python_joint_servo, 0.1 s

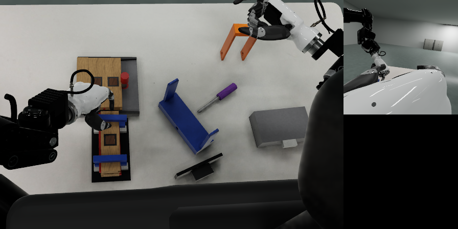R joints 38 -28 45 73 -53 12 17, 474 -75 311, -9 98 15, 99 7 12, 57, tips -36 106 225, -28 178 203, -40 120 159, -60 125 150, -80 130 142. L joints -86 53 45 -110 68 23 12, 335 195 94, -13 -60 -79, 98 -17 -3, 37, tips 36 119 224, 31 172 207, 41 123 159, 61 128 151, 82 134 144. Camera 5 181 879, 39 -16 -91, -6 -99 14
right.servo_j([0.663, -0.493, 0.784, 1.273, -0.933, 0.216, 0.301])
right.gripper.move(0.057)
right.move_thumb(-0.036, 0.106, 0.225)
right.move_index(-0.028, 0.178, 0.203)
right.move_middle(-0.040, 0.120, 0.159)
right.move_ring(-0.060, 0.125, 0.150)
right.move_little(-0.080, 0.130, 0.142)
left.servo_j([-1.496, 0.919, 0.777, -1.914, 1.191, 0.405, 0.208])
left.gripper.move(0.037)
left.move_thumb(0.036, 0.119, 0.224)
left.move_index(0.031, 0.172, 0.207)
left.move_middle(0.041, 0.123, 0.159)
left.move_ring(0.061, 0.128, 0.151)
left.move_little(0.082, 0.134, 0.144)

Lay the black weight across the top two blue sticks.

right.gripper.move(0.061)
left.servo_j([-1.546, 0.953, 0.776, -1.947, 1.179, 0.365, 0.212])
left.gripper.move(0.043)
